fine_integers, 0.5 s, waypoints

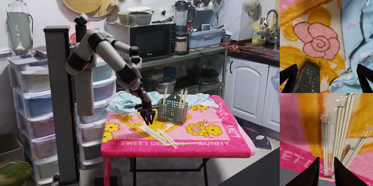R 344 -88 70, 11 -18 -98, 90 44 1, 22. L 303 180 189, -1 1 -100, -1 100 1, 89. Camera 37 -1744 871, 14 93 -34, 99 -15 0
34392,-8812,7026,15623,25014,-1508,2191,30276,17986,18946,168,-31334,-142,8914

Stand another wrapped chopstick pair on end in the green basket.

34011,-8801,1267,15514,25102,-1360,2119,30294,17987,18946,189,-31337,-142,8902
